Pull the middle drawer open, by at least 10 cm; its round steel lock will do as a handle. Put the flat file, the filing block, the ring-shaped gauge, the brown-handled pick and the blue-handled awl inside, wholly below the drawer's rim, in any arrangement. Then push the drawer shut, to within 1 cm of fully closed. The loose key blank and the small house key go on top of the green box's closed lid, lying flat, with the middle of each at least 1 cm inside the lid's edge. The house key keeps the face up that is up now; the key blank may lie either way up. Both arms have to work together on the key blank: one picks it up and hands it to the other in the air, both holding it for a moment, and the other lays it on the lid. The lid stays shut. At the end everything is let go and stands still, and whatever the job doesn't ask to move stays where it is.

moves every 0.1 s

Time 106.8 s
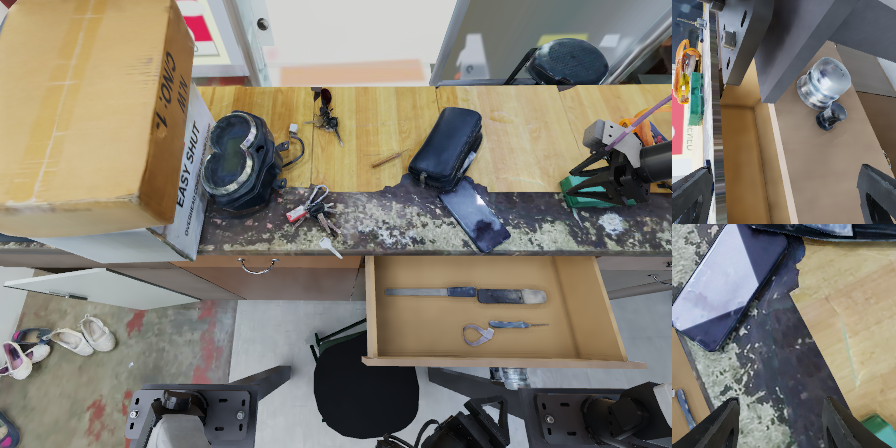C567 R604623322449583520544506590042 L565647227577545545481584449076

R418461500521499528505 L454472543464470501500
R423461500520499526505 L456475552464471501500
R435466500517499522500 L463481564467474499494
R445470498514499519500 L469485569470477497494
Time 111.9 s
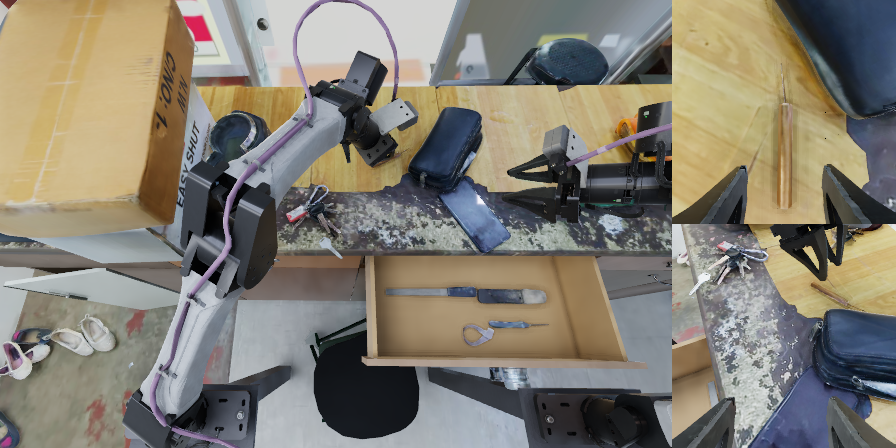C567 R571612315424557531538502592047 L527641353550583526547499412039

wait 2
L501506502502500500500
L503512503502501500500
L502519500501502500500
L501523498500502501500
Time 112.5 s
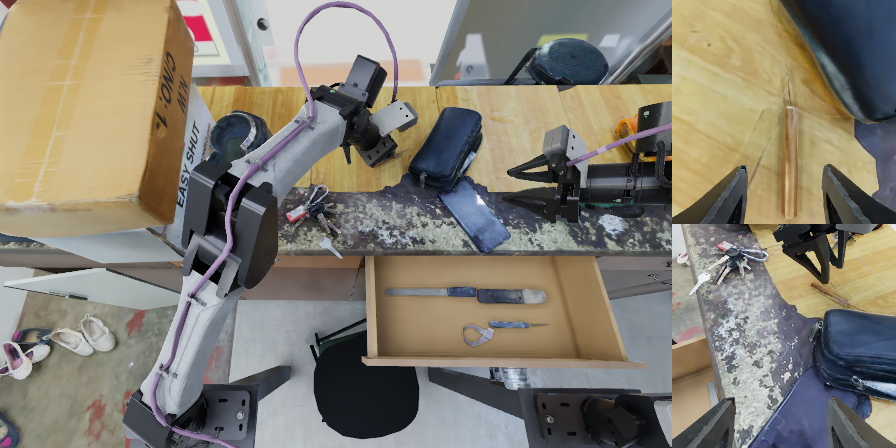C567 R571612315424557531538502592047 L527643354550582527548500412039

L500525496
L501523497
L501520498
L501518499500502501500
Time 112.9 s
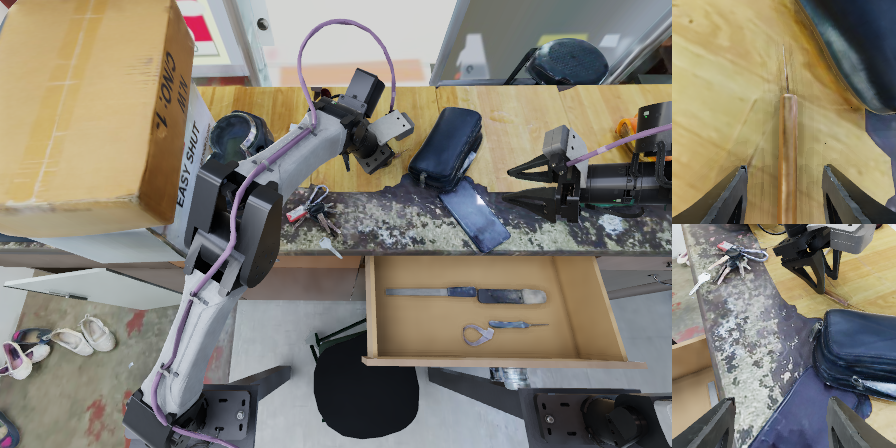C567 R571612315424557531538502592047 L527649354550583526548499412039

L499518498499502501500
L498519496498502502500
L498519495498502502500
L497519493498502502500
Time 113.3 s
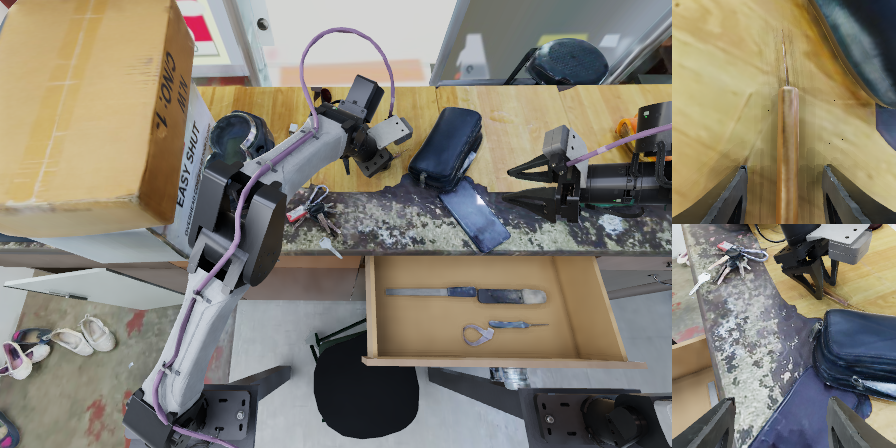C567 R571612315424557531538502592047 L527653354549583525547499412039

L496522492497501503500
L494527489495501504500
L493526488494501505500
L493526487494501505500
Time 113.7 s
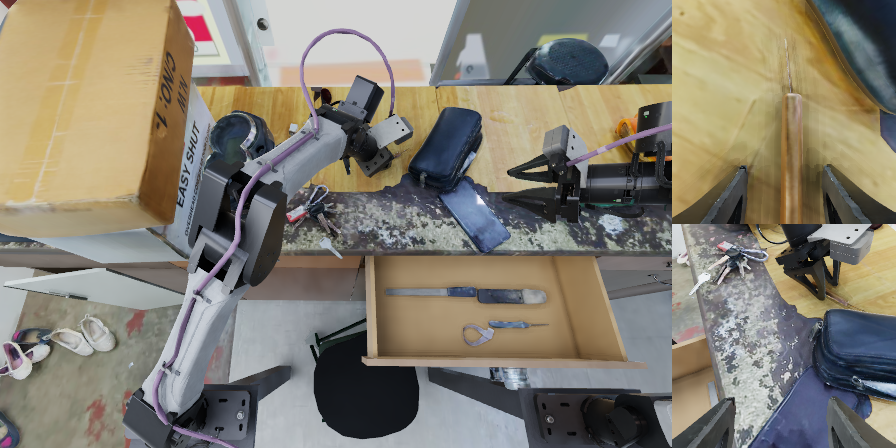C567 R571612315424557531538502592047 L527653354550582527547500412039

L493526487494501505495
L493526487494501505495
L493526487493501505490
L492526486493501505490
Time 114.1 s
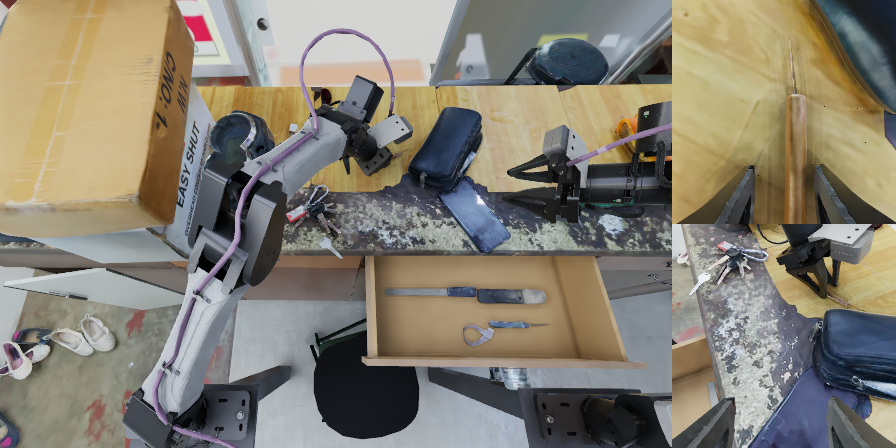C567 R571612315424557531538502592047 L527653355550582527547500412031

L492526486493501505490
L492526486493501505490
L492526486493501505490
L492526485493501505491
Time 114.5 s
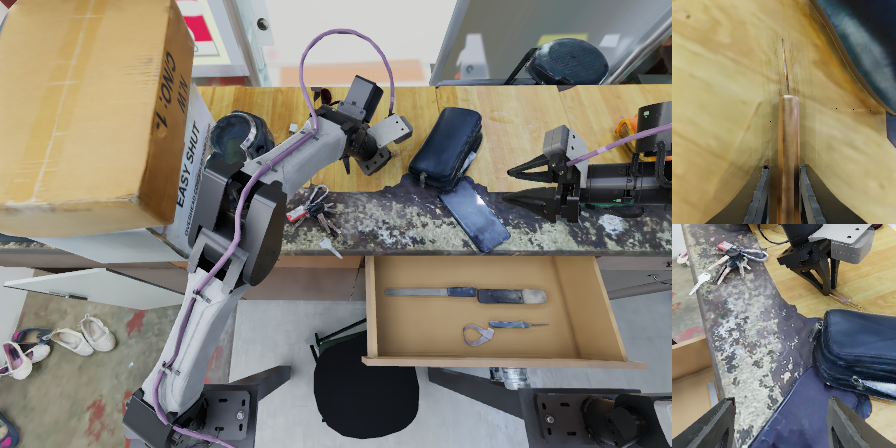C567 R571612315424557531538502592047 L527653355551582528547501412015

L492526485492501505493
L492526485492501505494
L492526484492501506495
L492526484492501506495
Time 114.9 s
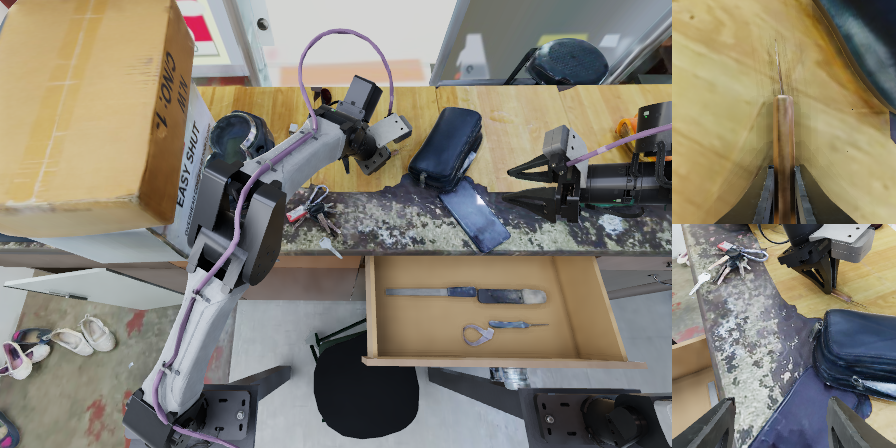C567 R571612315424557531538502592047 L527653356551581528547501412010

L492526484492501506495
L492526484492501506505
L492526484492501506500
L493525485492501505500
L493525485492500505500
L493524485492500505500
L493525485493500505500
L493525485493501505500
L492525485492501505500
L492525484492500505500
L496491490497501502500
L499457497501501499500
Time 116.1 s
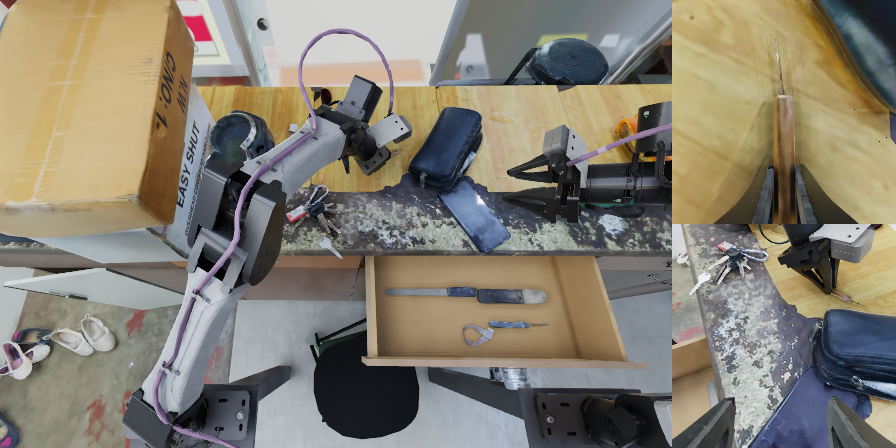C567 R571612315424557531538502592047 L527653356551582528547501412010

L494435489500501499500
L490413483499501500500
L496395483504501497500
L504383487510502494500
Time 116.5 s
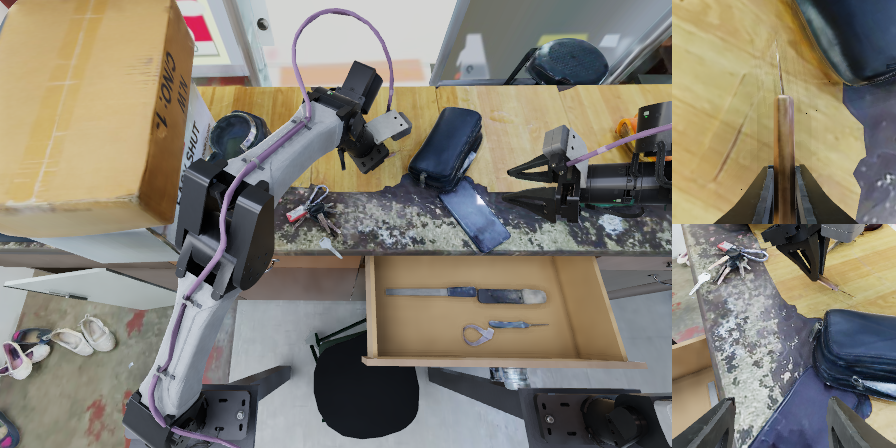C567 R571612315424557531538502592047 L523645350547586521547495412010

L517402477513505492500
L528427464514508491500
L537464441509512494500
L543487432507513495500
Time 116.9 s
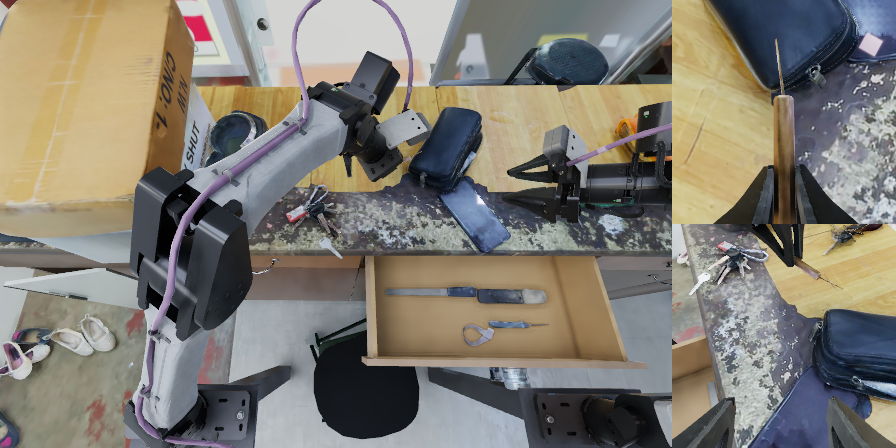C567 R571612315424557531538502592047 L529632333549585518539497408010

L546491432508513494500
L546485436509512492500
L547475441510512489500
L550470444511511488500
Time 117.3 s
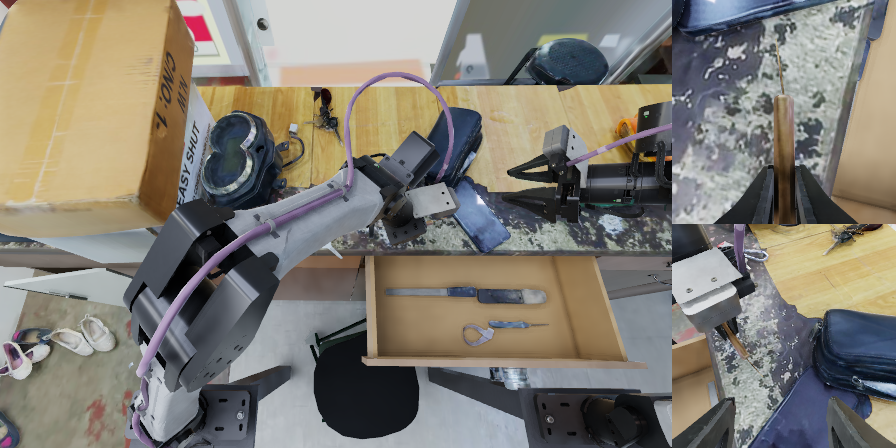C567 R571612315424557531538502592047 L540643305548588506523495403010

L550472443510511488500
L551476440509511488500
L549482442508510487500
L549485446507510487500
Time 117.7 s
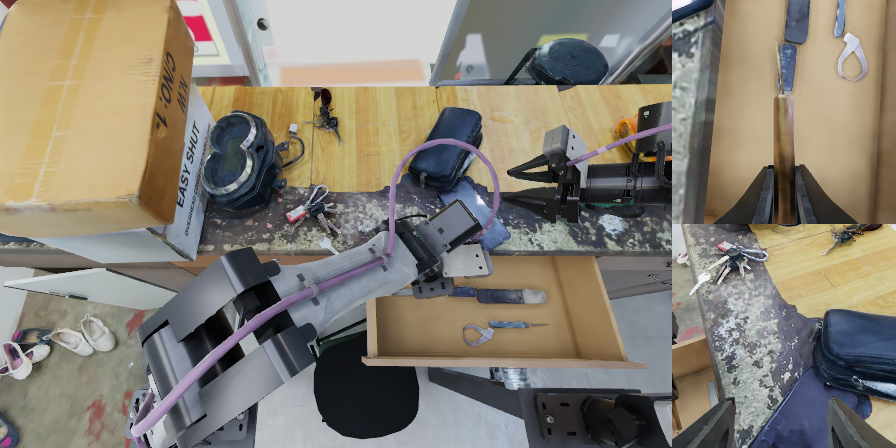C567 R571612315424557531538502592047 L550648284549587501509496400010

L544492463507507486500
L540502477507505485500
L529524492506502487500
L521543502504500490500
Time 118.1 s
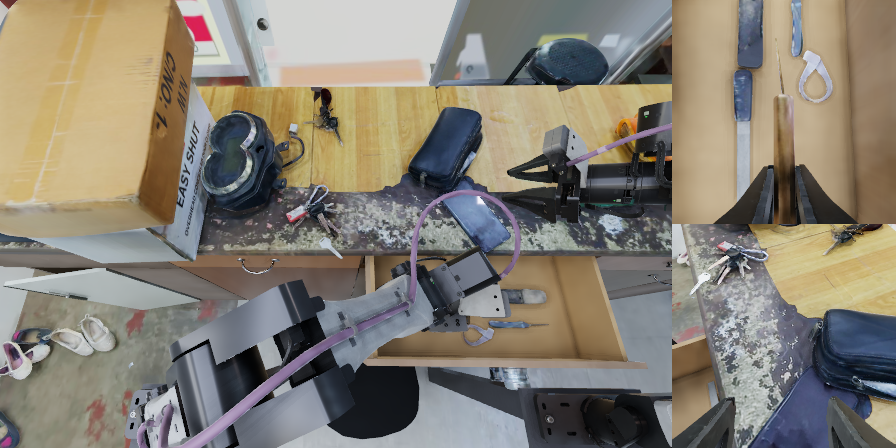C567 R571612315424557531538502592047 L559658269553585498499498400010

L516550506504499491500
L517548507504499491500
L517539506504499490500
L519532506504499490500
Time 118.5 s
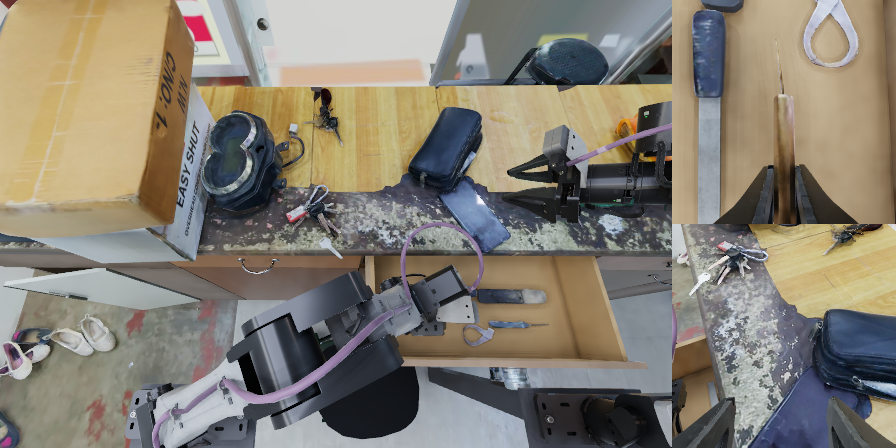C567 R571612315424557531538502592047 L556683268551586497499497400010

L517520505504499491500
L516512504503499493500
L519501505503499492500
L522495506503499491500
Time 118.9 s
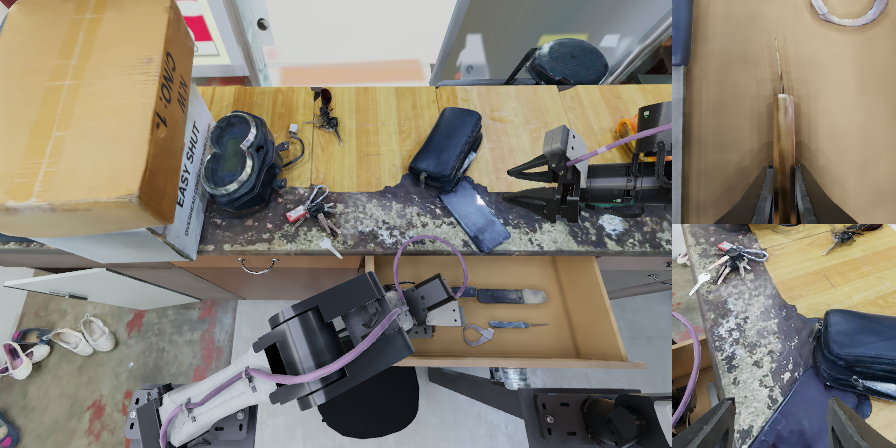C567 R571612315424557531538502592047 L554693267550587497500496400011

L521494506503499492500
L516498504502500494500
L512497503502500496520
L509496502501500497520
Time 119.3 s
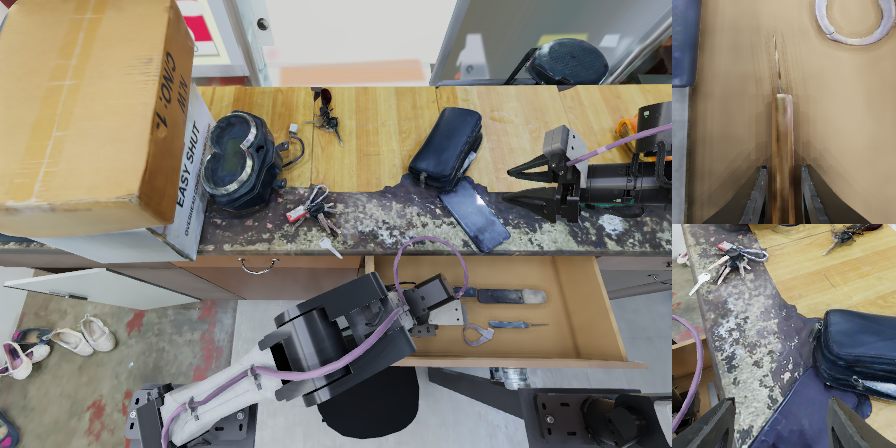C567 R571612315424557531538502592047 L557694268553584498500497400017

L508495501501499498513
L507495503
L507495503
L507495503
L507495503
L507495503
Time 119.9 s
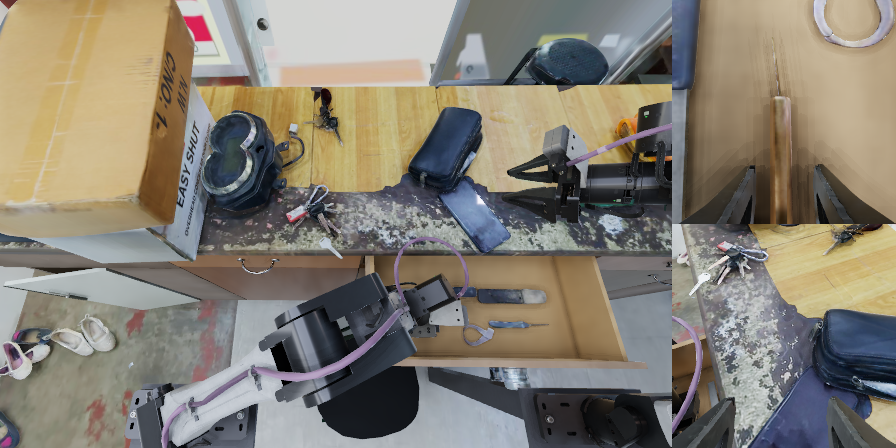C567 R571612315424557531538502592047 L557694268554584498500498400030

L507495503
L506495502
L505495501
L504495501
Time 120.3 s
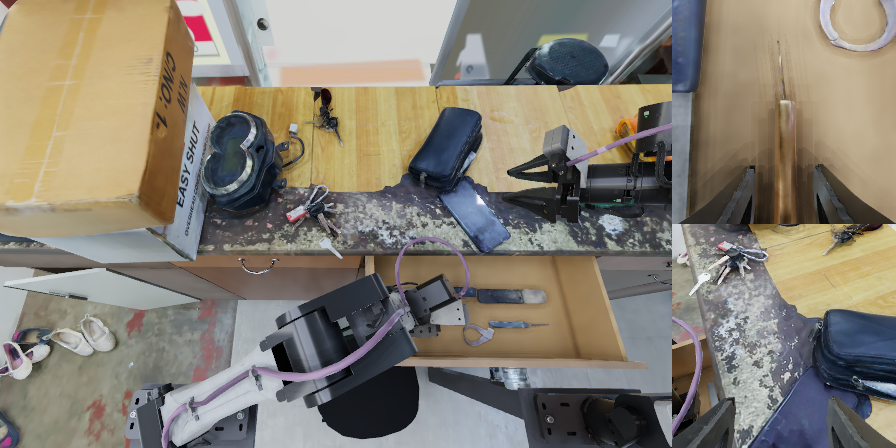C567 R571612315424557531538502592047 L558694269554584499501498400030

L504495501
L504495501
L504495501
L504495501
L504495501
L504495500
L504495501
L504495501
L504495500
L504495501
L504495501
L504495501
L504495501
L504495501
L504496501
L503496500
L503496500
L502497500
L502497500
L502481501
L503466502
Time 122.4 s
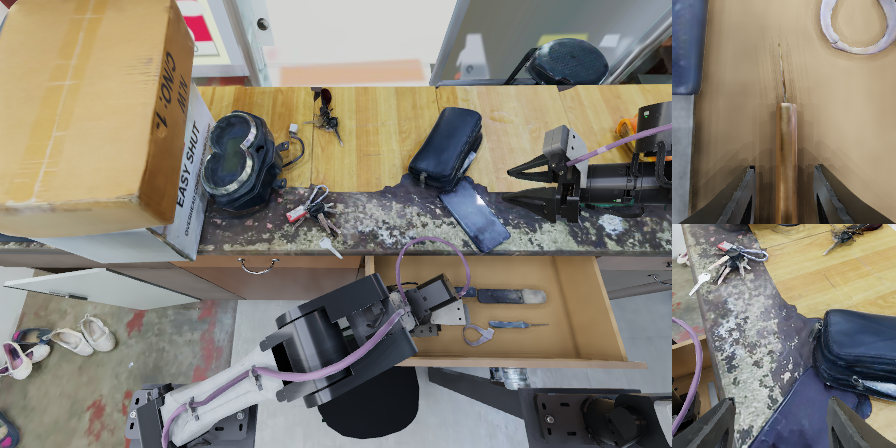C567 R571612315424557531538502592047 L558693269553585499501498400030

L500444503499501501500
L499423504499501501500
L497411503499501501500
L491412498498501503500
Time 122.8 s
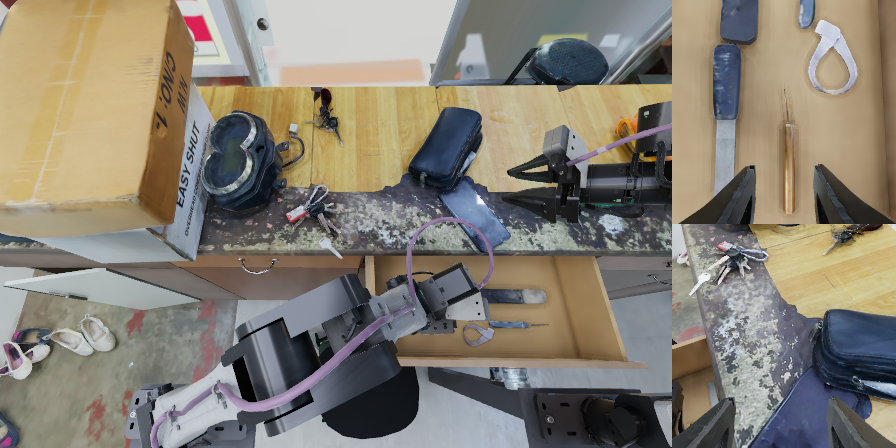C567 R571612315424557531538502592047 L560671270554584499501498400030

L481423496498504506500
L475431496499507508500
L463443502501515511500
L451451508503521513500
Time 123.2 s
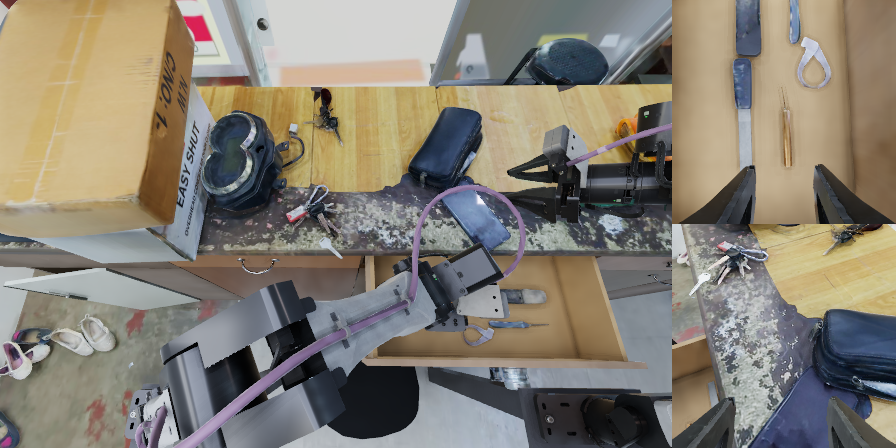C567 R571612315424557531538502592047 L555651270548588497494500400030

L433464517506529517500
L420474523507534520500
L413480526508537521500
L412482528508538522500
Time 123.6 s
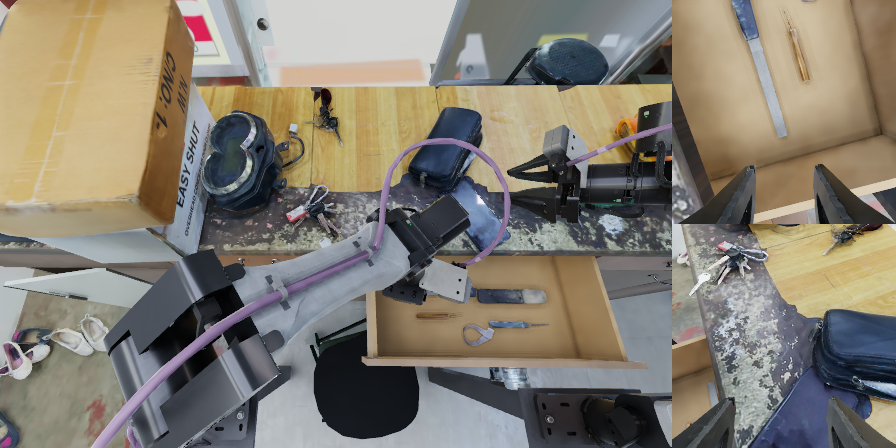C567 R571612315424557531538502592047 L533645281529595493468502405030

L412482529509539522500
L414480531510539522500
L420480531510535519500
L426480531510532518500
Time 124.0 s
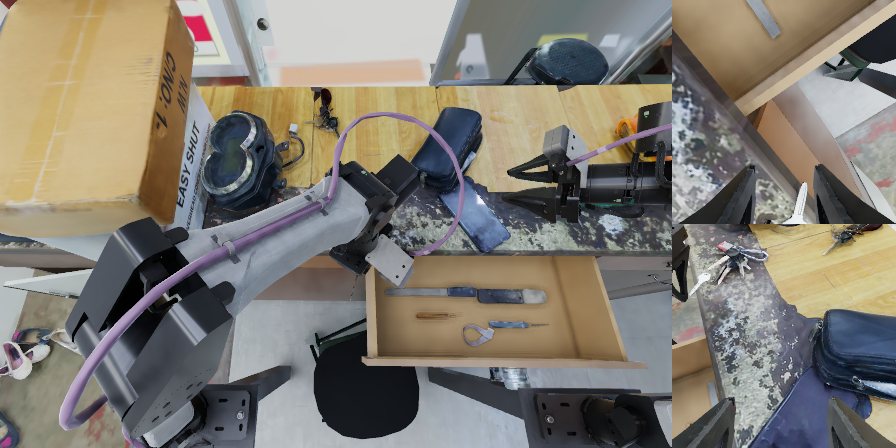C567 R571612315424557531538502592047 L510643293508600496440502420030

L449491523508522511500
L468503515506513506500
L480511501501507504500
L486514493498505503500
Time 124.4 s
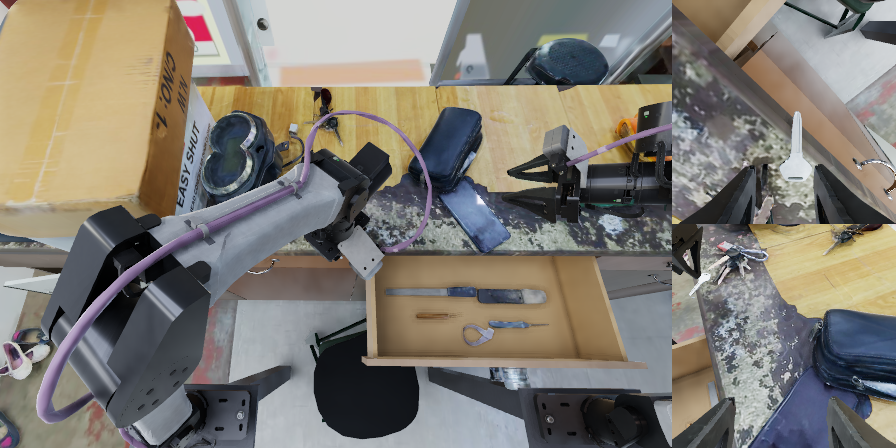C567 R571612315424557531538502592047 L500645298501600501431502428030

L491509494498503502500
L492505494498502502500
L493503494
L493503494498501502500
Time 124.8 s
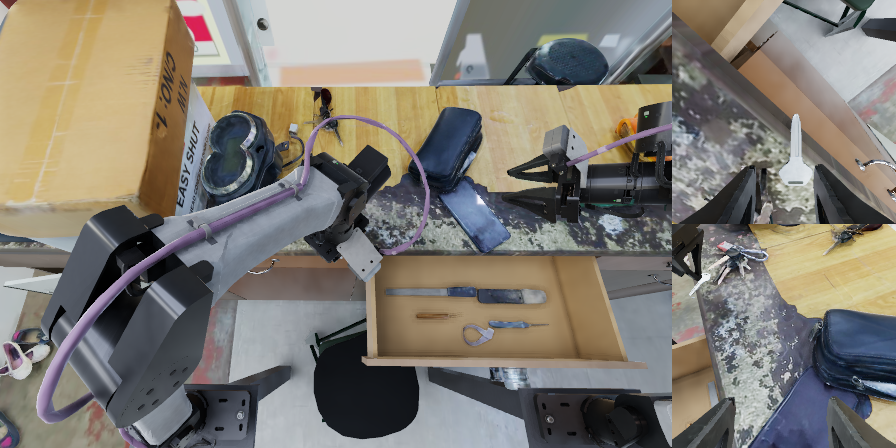C567 R571612315424557531538502592047 L500646298501600502430502429030

L493503493498501502500
L492503493497501502500
L492503493497501502500
L492503493497501502500
L492503493497501502500
L492502493497501502500
L492502493497501502500
L492503493497501502500
L492503493497501502500
L492502492497501502500
L492502493497501502500
L492502493497501502500
L492503493497501502500
L492503492497501502500
L492503493497501502500
L492503493497501502500
L492502493497501502500
L492502493497501502500
L492502493497501502500
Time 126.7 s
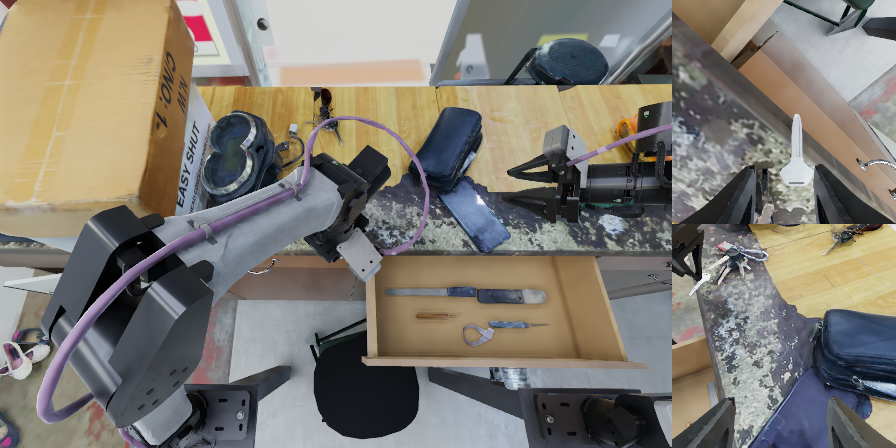C567 R571612315424557531538502592047 L500646299501600502430502429030

L492502493497501502500
L492502493497501502500
L493502493497500502500
L494501494
L496499496
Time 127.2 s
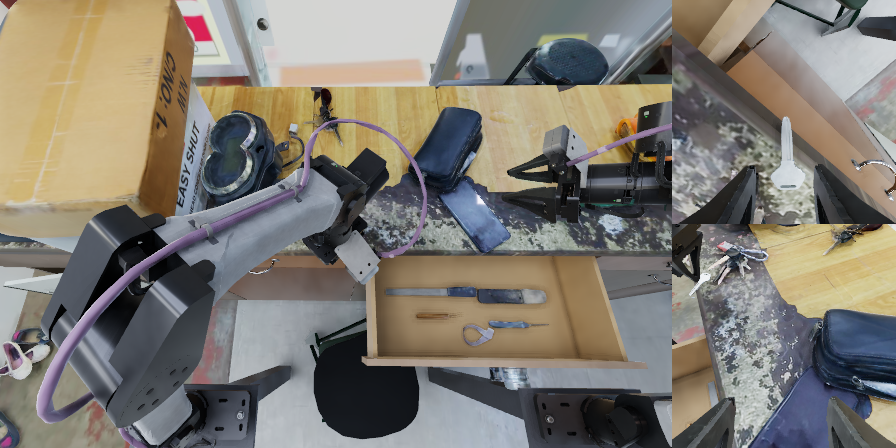C567 R571612315424557531538502592047 L499647297500600500429500429030

L497499497
L497499498
L497499498
L497509499499498501508
L497518500499497500508
L498522500500497500505
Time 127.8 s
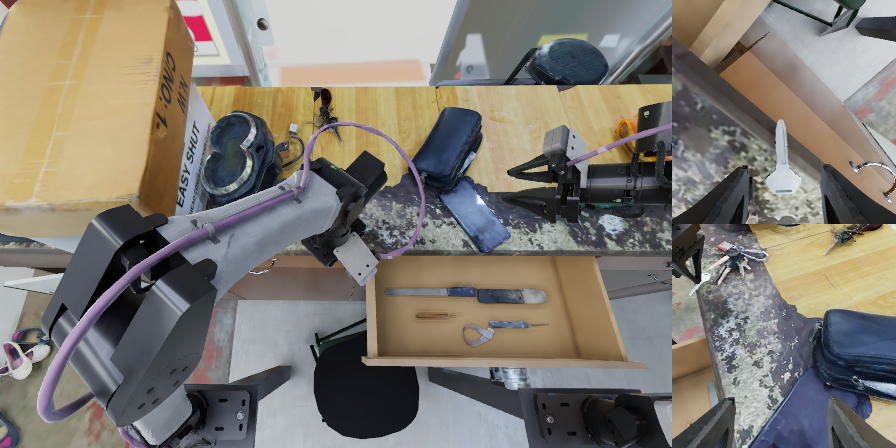C567 R571612315424557531538502592047 L498648297500600500429500429037

L499522501
L500519501500498500500
L500516501499498501500
L500512501
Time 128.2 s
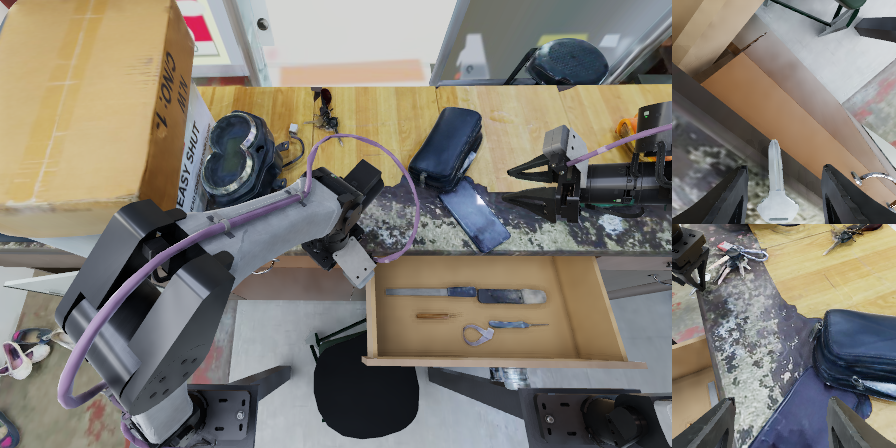C567 R571612315424557531538502592047 L497653297499600499430499429038

L500509500
L500506501500498500495
L500506501500498500495
L499506500500498500490
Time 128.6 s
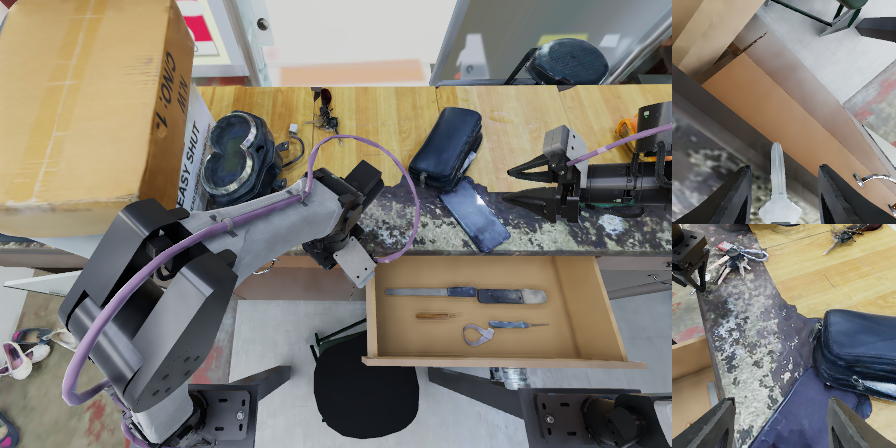C567 R571612315424557531538502592047 L498654297500600500430499429032

L499506499499498501490
L498506498499498501490
L497506497498498502490
L497506497498498502490
